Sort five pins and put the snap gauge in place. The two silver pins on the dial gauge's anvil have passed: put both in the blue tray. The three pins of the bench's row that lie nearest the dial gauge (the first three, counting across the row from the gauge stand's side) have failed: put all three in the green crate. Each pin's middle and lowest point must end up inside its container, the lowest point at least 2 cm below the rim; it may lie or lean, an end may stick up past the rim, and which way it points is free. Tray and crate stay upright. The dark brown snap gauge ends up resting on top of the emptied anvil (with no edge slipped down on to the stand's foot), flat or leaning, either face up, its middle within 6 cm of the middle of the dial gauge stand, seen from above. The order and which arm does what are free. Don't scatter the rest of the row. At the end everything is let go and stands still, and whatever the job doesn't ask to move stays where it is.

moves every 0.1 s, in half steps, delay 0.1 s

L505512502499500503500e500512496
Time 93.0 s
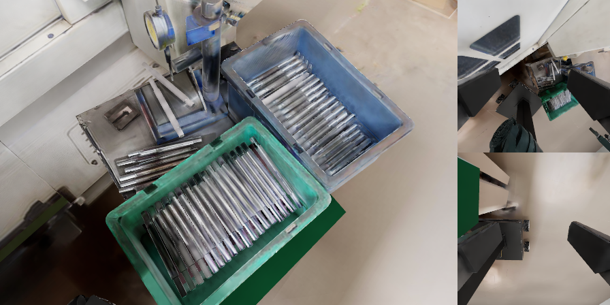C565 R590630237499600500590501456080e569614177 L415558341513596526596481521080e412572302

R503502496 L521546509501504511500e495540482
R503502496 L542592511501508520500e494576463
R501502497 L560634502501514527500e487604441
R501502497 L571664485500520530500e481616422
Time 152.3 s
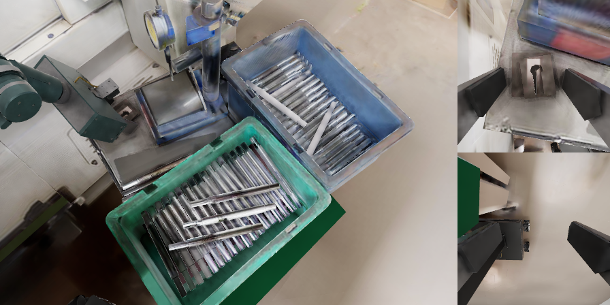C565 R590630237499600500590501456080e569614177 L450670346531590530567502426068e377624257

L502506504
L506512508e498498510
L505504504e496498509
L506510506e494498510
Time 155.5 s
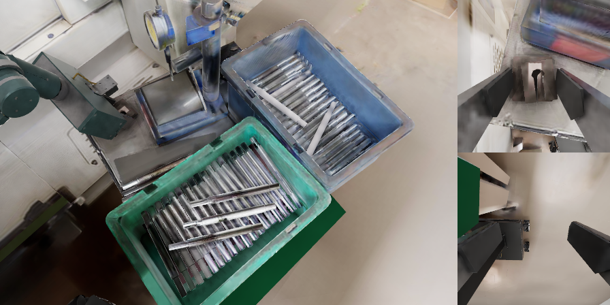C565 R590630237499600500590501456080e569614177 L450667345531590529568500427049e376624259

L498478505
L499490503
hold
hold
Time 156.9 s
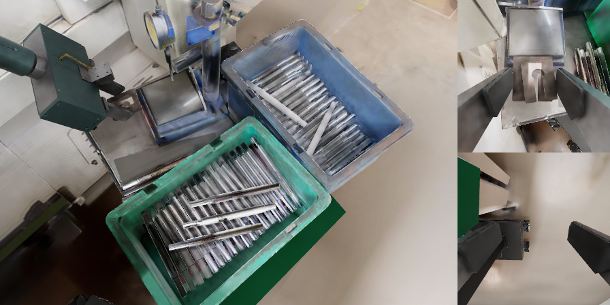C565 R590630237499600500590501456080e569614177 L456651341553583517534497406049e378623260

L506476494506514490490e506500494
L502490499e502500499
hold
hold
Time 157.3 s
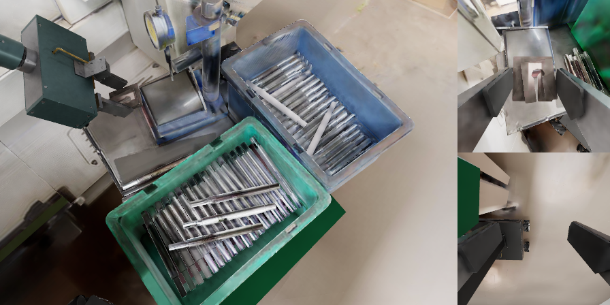C565 R590630237499600500590501456080e569614177 L458647340559579515526499403049e379623260

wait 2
L519512510e509496509
L560534532e528486528
L587548544e544478540
L571538532e537480535
L532514513e517490516
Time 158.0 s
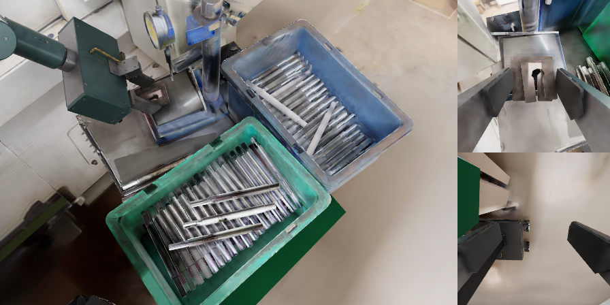C565 R590630237499600500590501456080e569614177 L470655346559579515526499404049e384620264

L506500503
hold
hold
hold
L500500500500500500520
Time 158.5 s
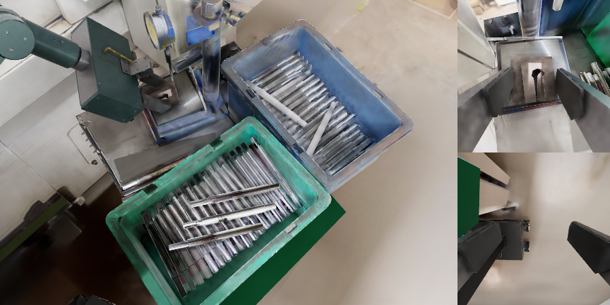C565 R590630237499600500590501456080e569614177 L472655347559579515526499403049e386619266

L500500500500500500520
L497492499500500500508e468500521
L495484498e460500528
L492492502
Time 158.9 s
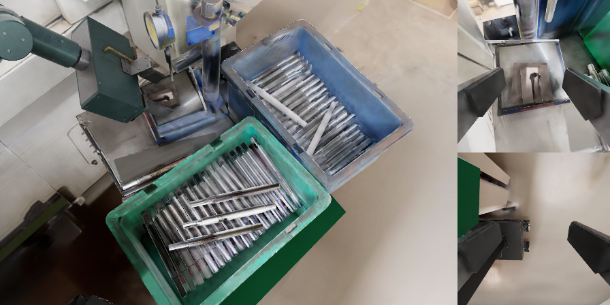C565 R590630237499600500590501456080e569614177 L472654347560579515526499403069e383619267

hold
hold
hold
L493488483e499504489
L475458450e494516463
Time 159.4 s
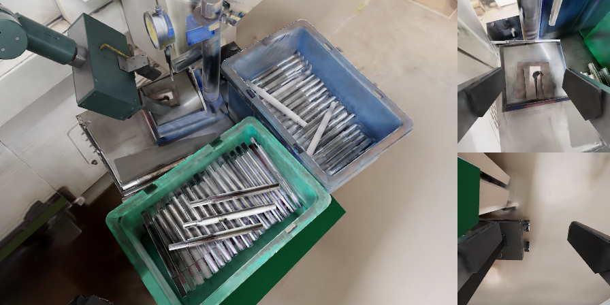C565 R590630237499600500590501456080e569614177 L471652347560579516526500403069e381620268

L460438424e491522444
L463450436e493518452
L482478471e497508477
L494496494
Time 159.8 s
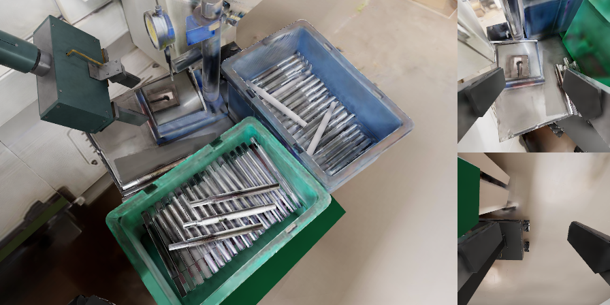C565 R590630237499600500590501456080e569614177 L465643336559579516526500403069e379623260

L500500500
hold
hold
hold
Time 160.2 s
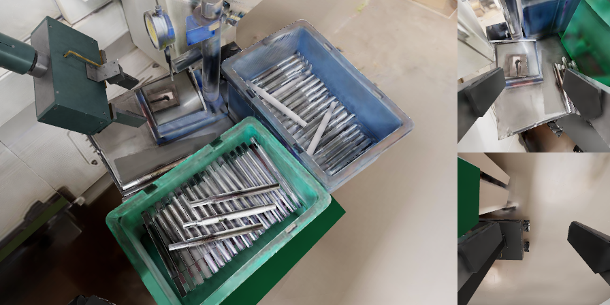C565 R590630237499600500590501456080e569614177 L465642335559579515526499403069e379623260

hold
hold
hold
hold
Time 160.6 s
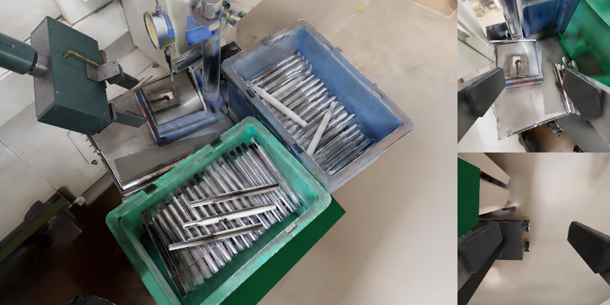C565 R590630237499600500590501456080e569614177 L465642335559579515526499403069e379623260

hold
hold
hold
hold
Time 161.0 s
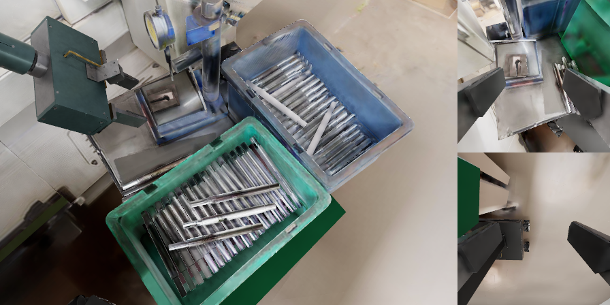C565 R590630237499600500590501456080e569614177 L465642335559579515526499403069e379623260

done
